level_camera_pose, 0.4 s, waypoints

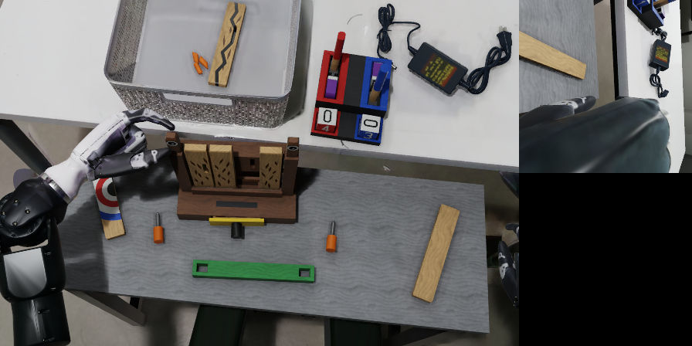R 368 833 218, -32 55 77, 12 -78 61, 22, tips -29 87 167, -31 134 176, -32 98 117, -51 101 113, -69 103 108. L -126 733 332, 100 0 -5, 5 0 100, 28, tips -12 97 168, -14 144 179, 0 104 118, 20 108 119, 38 109 119. Camera 875, 0 93 36, 100 0 0
R592708305468555577512422561022t500500500i500500500m500500500r500500500l500500500 L469683333600500495505500600028t500500500i500500500m500500500r500500500l500500500

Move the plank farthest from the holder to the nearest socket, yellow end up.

R592708305468555577512422561028 L476691332600500495505500600028t500501500
